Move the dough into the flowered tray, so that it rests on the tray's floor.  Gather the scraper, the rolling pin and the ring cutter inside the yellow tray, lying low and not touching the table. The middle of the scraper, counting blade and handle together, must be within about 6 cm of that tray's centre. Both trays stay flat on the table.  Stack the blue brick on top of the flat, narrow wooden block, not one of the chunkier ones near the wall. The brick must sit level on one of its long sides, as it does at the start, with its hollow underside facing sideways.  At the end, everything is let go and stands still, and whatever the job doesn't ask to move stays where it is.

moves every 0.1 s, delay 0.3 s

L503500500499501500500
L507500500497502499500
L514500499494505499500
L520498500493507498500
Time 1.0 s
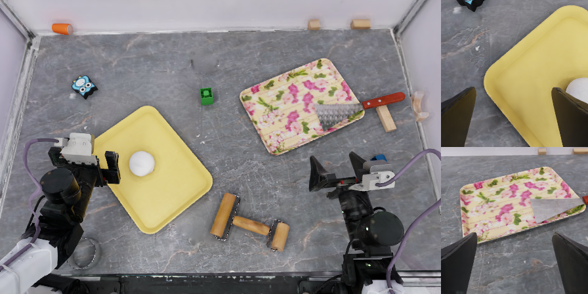C569 R564672310488501599599506511085 L426687320501537593599511495085

L530492503491510496500
L537488505489513495500
L540489504487513494500
L538494501486513495500
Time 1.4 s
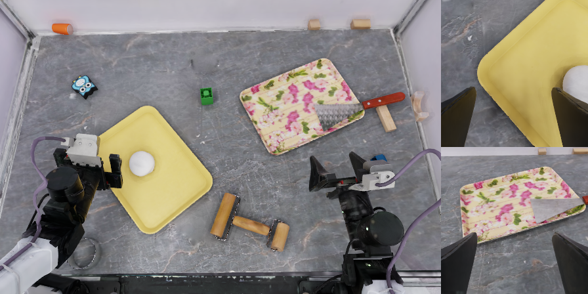C569 R564672310488502599599506511085 L428690319503544590599512490085

L533501497485511496500
L528502495487509497500
L524499497489507497500
L521496499492506496500
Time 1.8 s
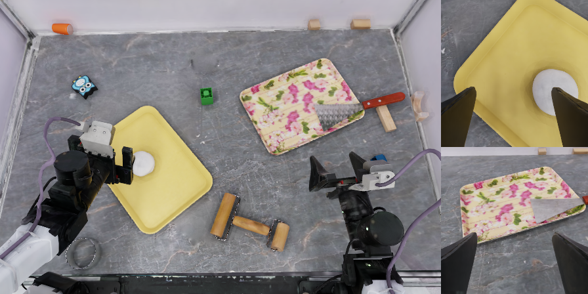C569 R564672310488502599599506511085 L437687320514551585597509479085

L518494501494505496500
L515494502495504496500
L516493502496504497500
L517492503496504497500
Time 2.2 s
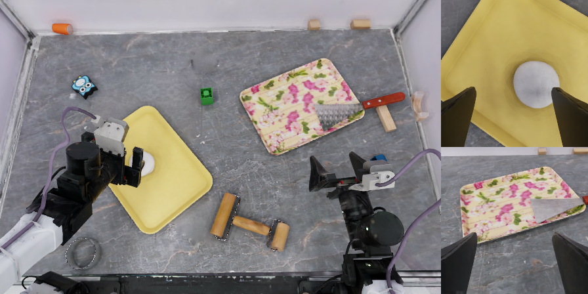C569 R564672310488502599599506511085 L443689318521562576595505469085

L517491504497504497500
L514491504498502496500
L510491504499501496500
L508491504500501496500
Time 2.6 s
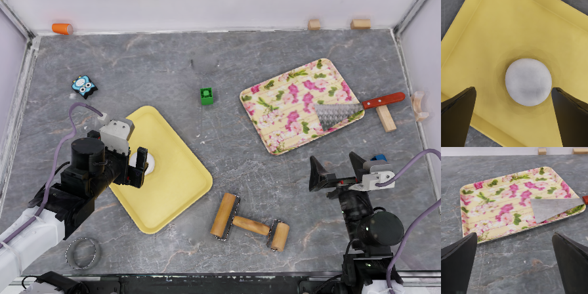C569 R564672310488502599599506511085 L446690318523566571594504466085

L508490505500501496500
L508489506501500496500
L508489506501500496500
L507489507502500497500
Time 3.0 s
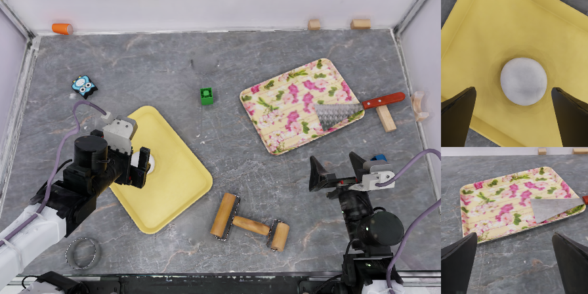C569 R564672310488502599599506511085 L447691317525567570593503464085

L507489507502500497500
L507489507502500497500
L507489507502500497500
L507489507502500497500
L507490506501500497500
L505493504
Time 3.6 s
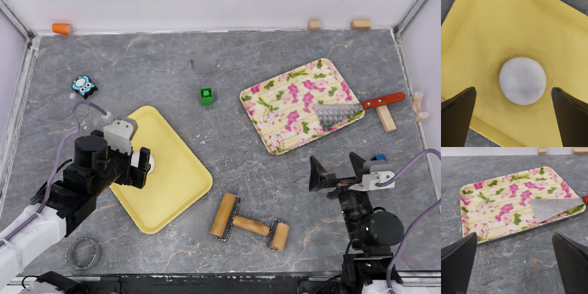C569 R564672310488502599599506511085 L447690317525568569593503464085

L503498501
L501501499
L501502498
hold
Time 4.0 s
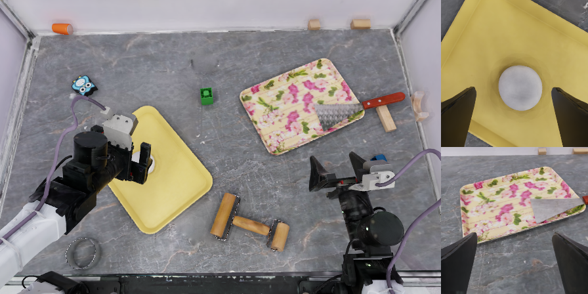C569 R564672310488502599599506511085 L449687319526566571593501464085

hold
L502506499
L504512498
L505519498
L506524498
L503521498
L500521498
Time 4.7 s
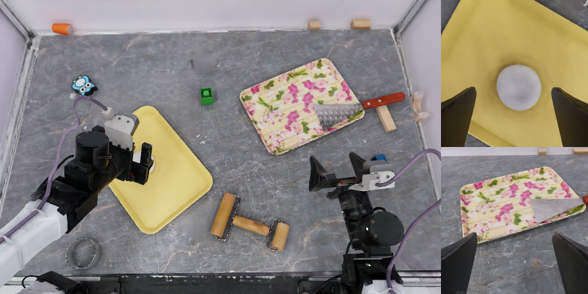C569 R564672310488502599599506511085 L449688319526567570593501464085

L498517500
L497516500503498499500
L496517498
L496516498
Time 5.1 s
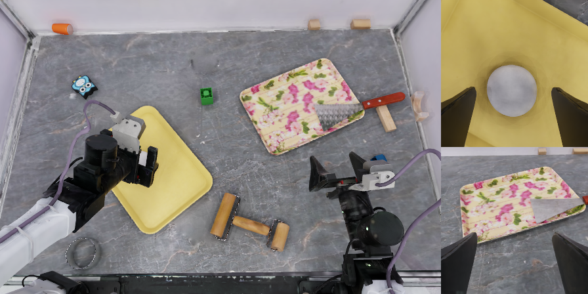C569 R564672310488502599599506511085 L451694319528567569593500463085

L497514499
L497511499
L496511498
L496511497
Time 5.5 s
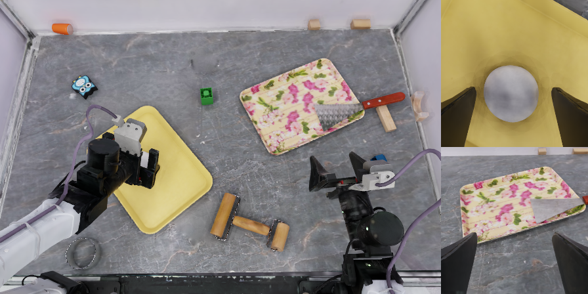C569 R564672310488502599599506511085 L451698319528566569593499463085

L496511497
L495512496
L495509496
L495508496
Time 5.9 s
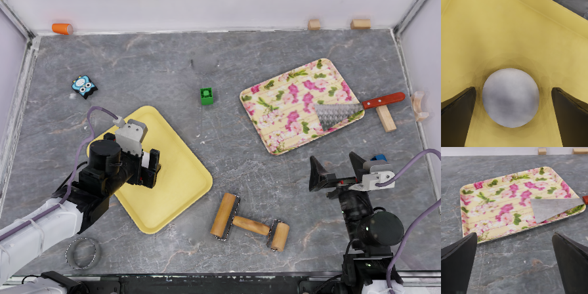C569 R564672310488502599599506511085 L452699320528565570593499463085

L495507496
L495507495
L495508495
L495508495
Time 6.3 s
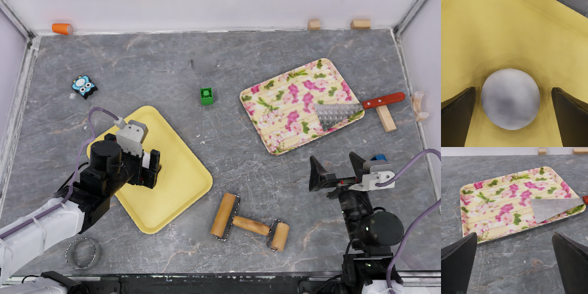C569 R564672310488502599599506511085 L452700320528565570593499463085

L495508495
L495508495
L495508494
L495507495
L497503498
L498501500
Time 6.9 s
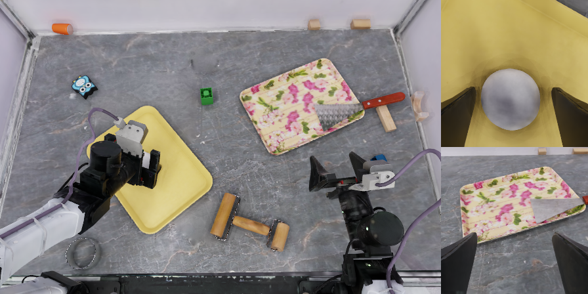C569 R564672310488502599599506511085 L452700320528565571593499463085

L498500500
L498501500
L498501500
L498501500
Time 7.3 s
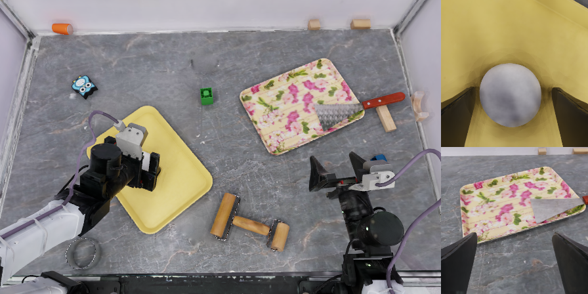C569 R564672310488502599599506511085 L451702318528566570593499463085

L498501500
L498501500
L497501500
L497501500
L498501499
L498501499
L498501499
L498501500
L498501500
L498501499500500501460
L498501499500500501460
L498501499500500501460
L499501499499500501460
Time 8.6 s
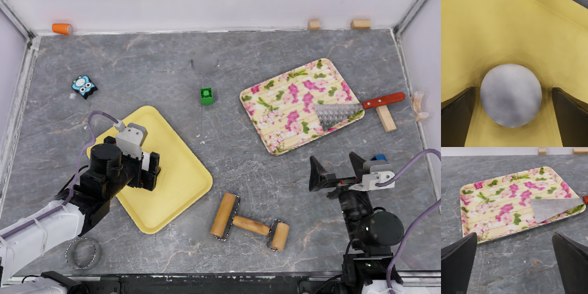C569 R564672310488502599599506511085 L451702319528565570593499464079

L499501499499500501460
L499501499499500501460
hold
hold
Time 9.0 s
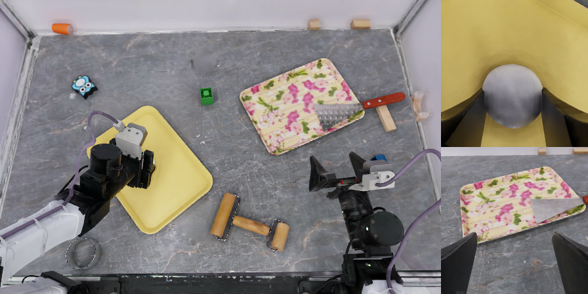C569 R564672310488502599599506511085 L451702319527565570593500464055

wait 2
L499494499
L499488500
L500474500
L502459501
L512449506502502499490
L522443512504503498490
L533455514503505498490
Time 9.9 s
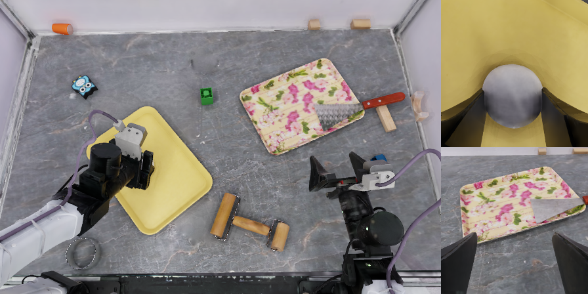C569 R564672310488502599599506511085 L450702318526568569593500464055

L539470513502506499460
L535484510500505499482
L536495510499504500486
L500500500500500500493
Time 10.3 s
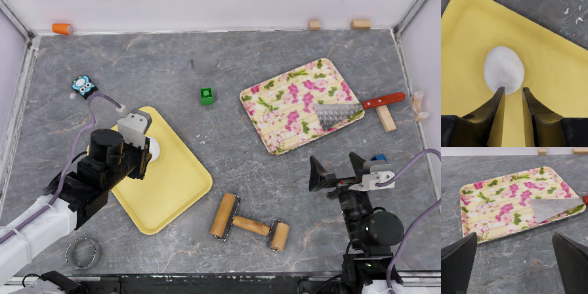C569 R564672310488502599599506511085 L457686320530566569592501460016

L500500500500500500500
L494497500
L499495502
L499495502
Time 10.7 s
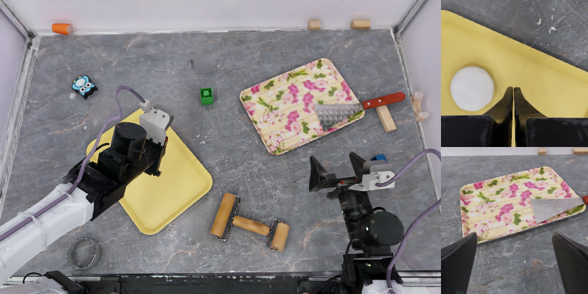C569 R564672310488502599599506511085 L466687321533568566589501454000

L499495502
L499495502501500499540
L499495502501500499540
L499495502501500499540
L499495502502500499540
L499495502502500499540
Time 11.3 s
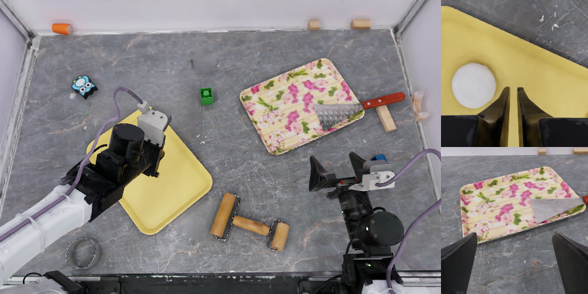C569 R564672310488502599599506511085 L465687320532568566589501455023

L499495502502500499530
L500495502502500499507
L499495502
L499495502
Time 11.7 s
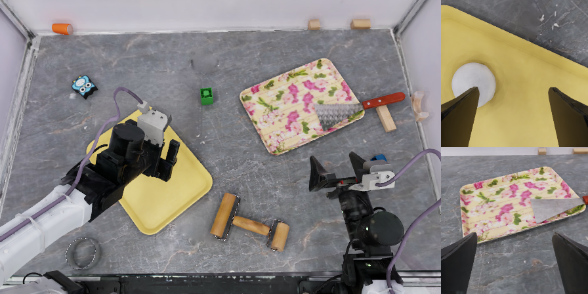C569 R564672310488502599599506511085 L465687320532568565589501455080

L500495502
L499495502
L499495502
L499495502
L498495503
L496496504
L491496508502498498500
L487497510502497498500
L484497513503497498500
L483497514503497498500
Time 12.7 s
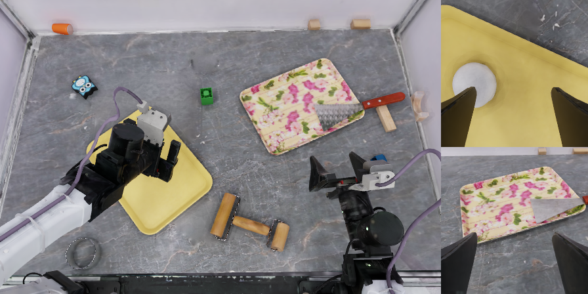C569 R564672310488502599599506511085 L465687321532568566589501455084

L482498514503497497500
L482499514503498497500
L484504513503499498500
L487508512503500498500
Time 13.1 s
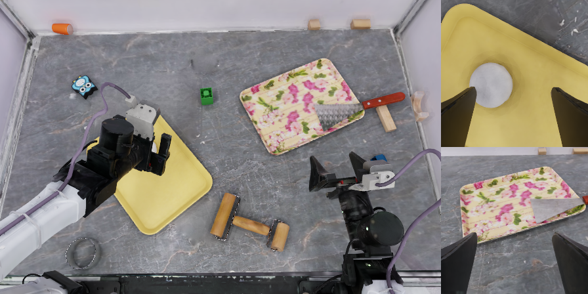C569 R564672310488502599599506511085 L459687324528568568592501461084

L493517510
L496524508501501499500
L499521505
L502518504
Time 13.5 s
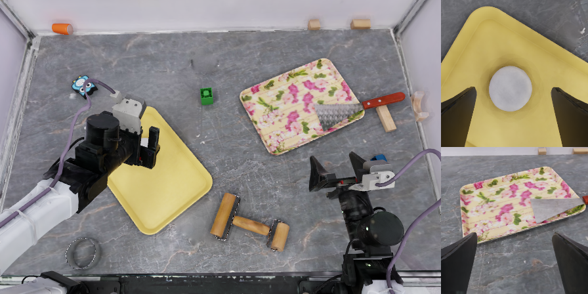C569 R564672310488502599599506511085 L452687328525566571594501466084

L503513505503503498500
L503513505503503498500
L502515503501502499500
L502513503
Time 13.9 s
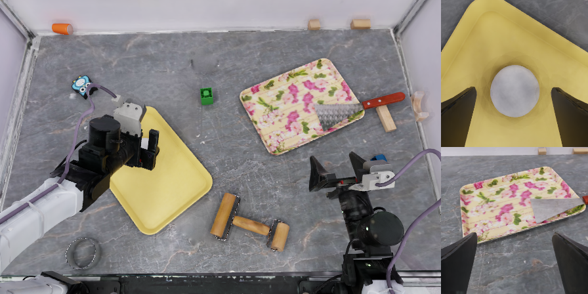C569 R564672310488502599599506511085 L451693329524566571594500467084

L502511503502502499500
L502510502502502499500
L502510501
L502510502
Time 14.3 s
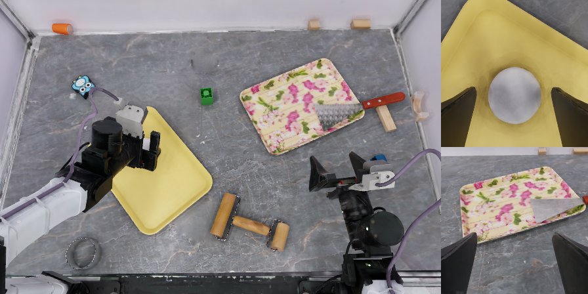C569 R564672310488502599599506511085 L451697329525566571594500467084

L502509502
L502509501
L501507501
L501505501
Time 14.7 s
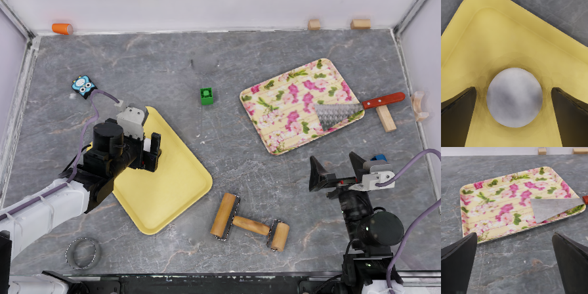C569 R564672310488502599599506511085 L451699329525565572594500467084

L501504501
L501504500
L501505500
L501505500
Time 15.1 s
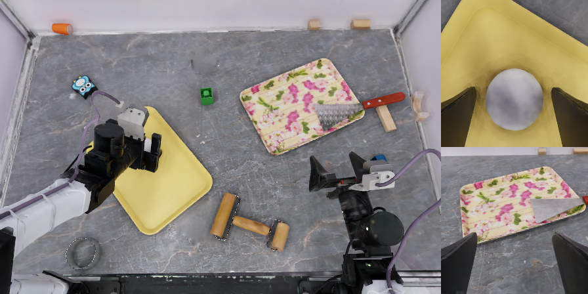C569 R564672310488502599599506511085 L452700329525565572594500467084

L501505500
L501505500
L501505500
L501505499
L501503499
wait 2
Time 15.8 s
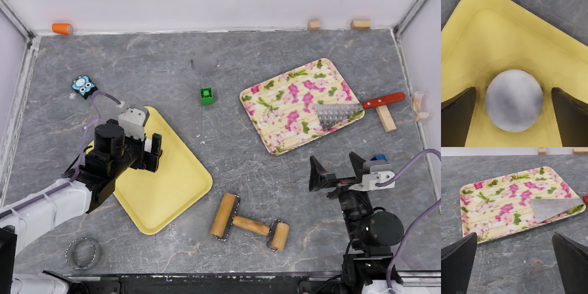C569 R564672310488502599599506511085 L452701330526565572594500466084

hold
hold
hold
hold
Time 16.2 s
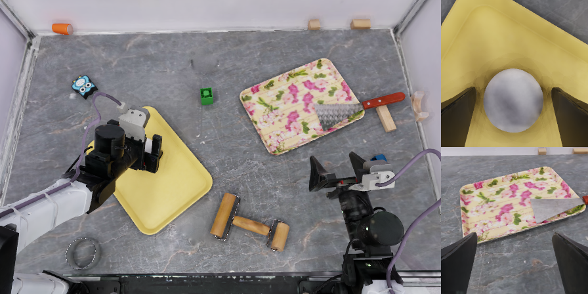C569 R564672310488502599599506511085 L452701329526565572594500465084

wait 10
L499500500499500500460
L500500500499500500460
L500500500499500500460
L500500500500500500460
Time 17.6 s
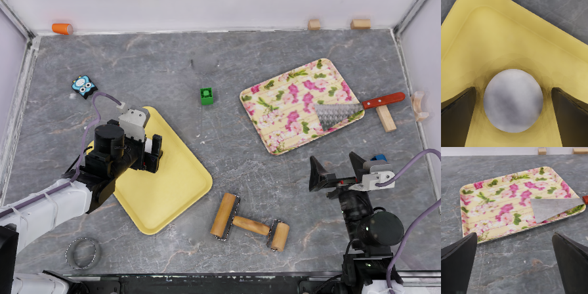C569 R564672310488502599599506511085 L452701329527565572594500465084

L500500500500500500460
L500500500500500500460
hold
hold
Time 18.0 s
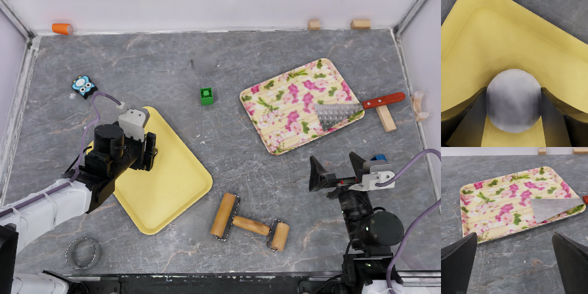C569 R564672310488502599599506511085 L452701329527565571594500465055

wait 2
L500497500
L500495500
L500490500
L500486500
L500481500
L500476500
L501474502
L502472506
L503472509503500499490
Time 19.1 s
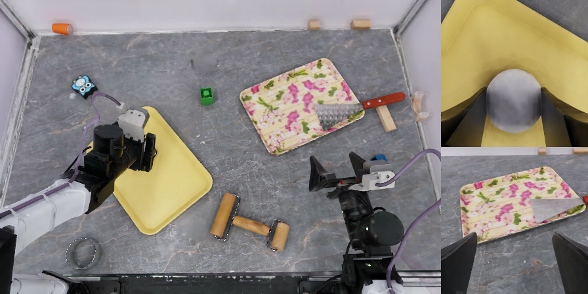C569 R564672310488502599599506511085 L451701328526566570594500465055

L504474510504500498490
L504477510504500498490
L504478510505500498490
L504477510505500498490
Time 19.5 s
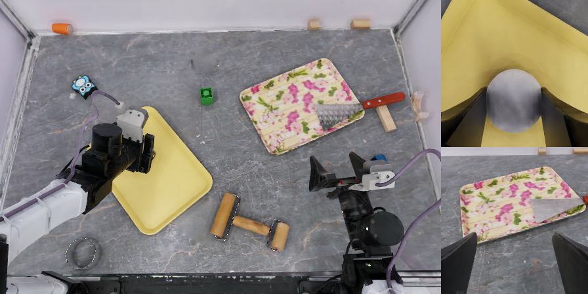C569 R564672310488502599599506511085 L451699327526568568594500465055

L504476511506500498490
L504476511506500498490
L504476511506500498490
L504476511506500498490
L504476511506500498490
L504476511506500498490
L504476511506500498490
L504478511505500498490
L503485508504500499490
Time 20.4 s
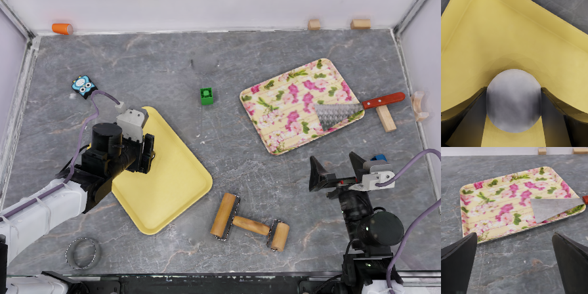C569 R564672310488502599599506511085 L451699327526569568594500465055

L501495503
L499503499
L499503498
L500503498
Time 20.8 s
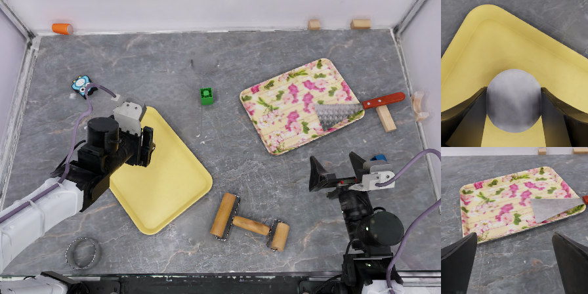C569 R564672310488502599599506511085 L452693330527564572594500465055

L499503498
L500503498
L500503499
L500503499
L500503498
L500503499
L500503499
L500497499499501500490
L499491498
L505479499499504500490
L510468501500505500490
L524469504500507500490
L535478503499508500490
L534493498497507501490
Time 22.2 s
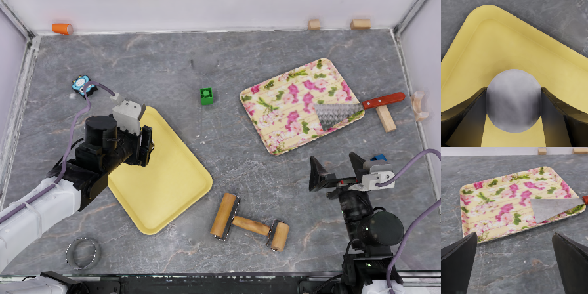C569 R564672310488502599599506511085 L452690330528565571593500464055

L538506497495507502490
L538515499494506503490
L544517502494506503490
L534514502495503502490
